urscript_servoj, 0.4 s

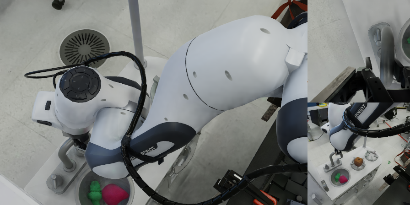R joints 13 81 6 -65 -14 159 -49, 725 229 152, 23 7 -97, -94 27 -20, 35. Camera 363 382 1061, 25 -35 -90, -81 -59 0
servoj([0.2196, 1.4112, 0.1034, -1.1264, -0.2513, 2.7690, -0.8621])
rq_move(153)

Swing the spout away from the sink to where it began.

servoj([0.1942, 1.4542, 0.1392, -1.0597, -0.2664, 2.7584, -0.9682])
rq_move(152)
